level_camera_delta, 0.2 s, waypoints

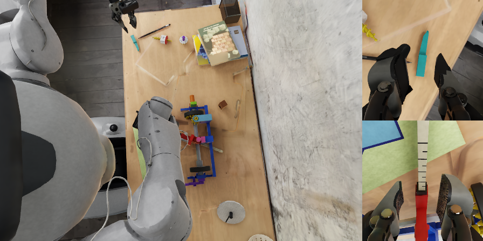R -46 893 127, 11 99 -5, 36 1 93, 40. L -220 853 565, 33 73 -60, -83 -7 -55, 25. Camera 949, 0 98 19, 100 0 0

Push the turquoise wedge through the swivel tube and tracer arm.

R502500500500500500499 L492520512513517498501
